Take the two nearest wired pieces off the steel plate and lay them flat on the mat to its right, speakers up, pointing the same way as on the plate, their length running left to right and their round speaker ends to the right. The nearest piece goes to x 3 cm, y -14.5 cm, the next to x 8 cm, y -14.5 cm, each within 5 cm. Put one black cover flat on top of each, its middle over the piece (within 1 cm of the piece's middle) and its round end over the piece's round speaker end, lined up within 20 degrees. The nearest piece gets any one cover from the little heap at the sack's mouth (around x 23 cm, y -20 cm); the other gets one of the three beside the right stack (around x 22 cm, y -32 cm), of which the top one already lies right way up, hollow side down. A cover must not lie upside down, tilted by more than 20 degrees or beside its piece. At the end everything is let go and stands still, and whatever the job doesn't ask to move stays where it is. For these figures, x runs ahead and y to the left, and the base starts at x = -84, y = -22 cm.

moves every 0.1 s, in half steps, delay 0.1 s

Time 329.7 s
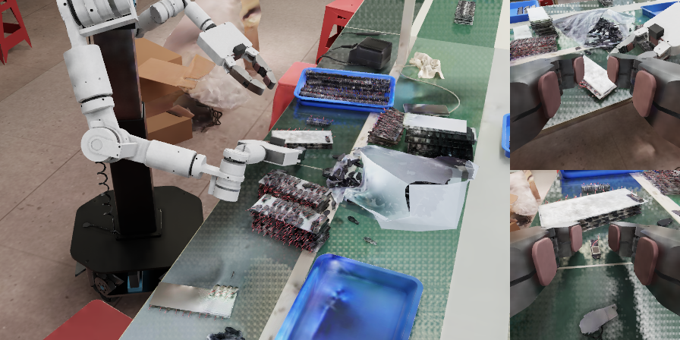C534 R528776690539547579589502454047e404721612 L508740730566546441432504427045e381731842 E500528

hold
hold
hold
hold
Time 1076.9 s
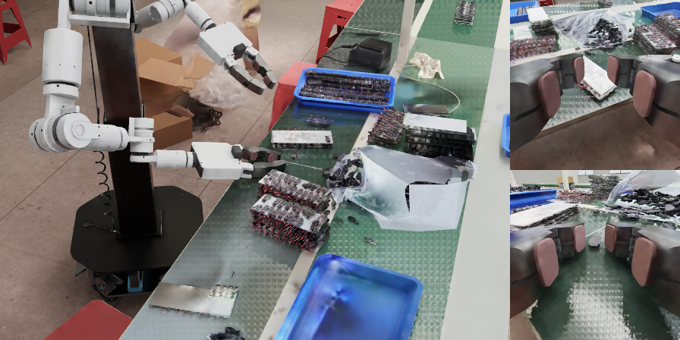C534 R518778675593522528528503404037e368705597 L508739730566546441432504427046e379726843 E500528

hold
hold
hold
hold
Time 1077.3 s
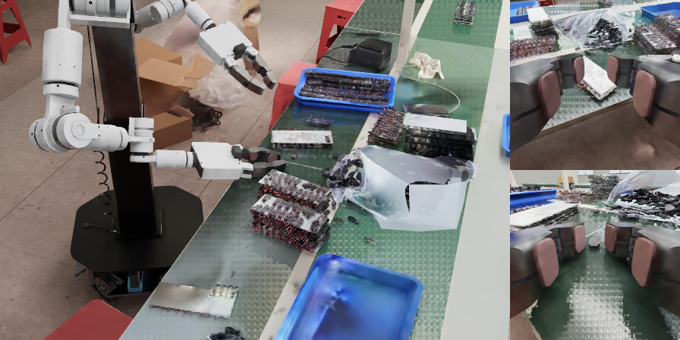C534 R518778675593522528528503404037e368705597 L508739730566546441432504427046e379726843 E500528

hold
hold
hold
hold
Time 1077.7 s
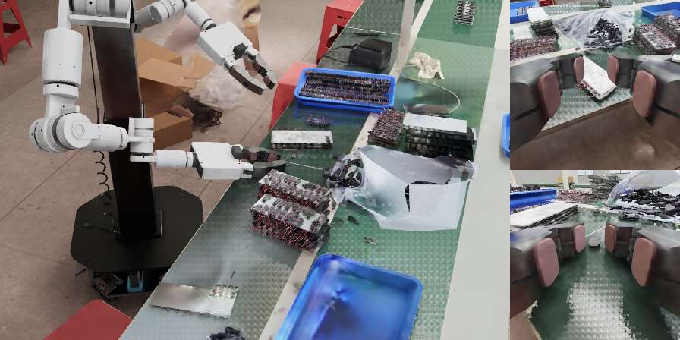C534 R518778675593522528528503404037e368705597 L508739730566546441432504427046e379726843 E500528

hold
hold
hold
hold
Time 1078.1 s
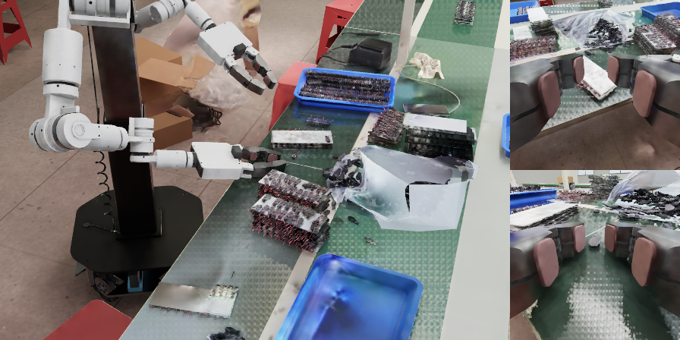C534 R518778675593522528528503404037e368705597 L508739730566546441432504427047e379726843 E500528

hold
hold
hold
hold
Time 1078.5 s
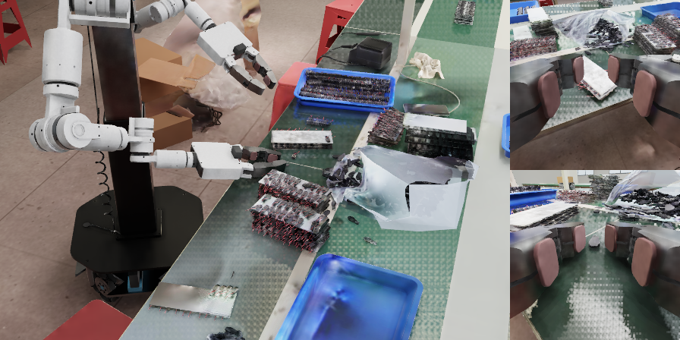C534 R518778675593522528528503404037e368705597 L508739730566546441432504427047e379726843 E500528

hold
hold
hold
hold
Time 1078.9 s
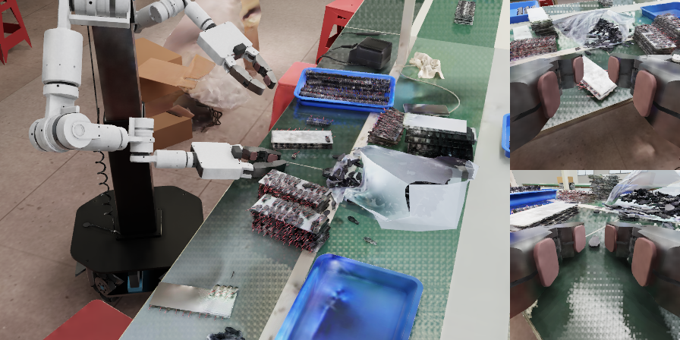C534 R518778675593522528528503404037e368705597 L508739730566546441432504427047e379726843 E500528

hold
hold
hold
R502498500
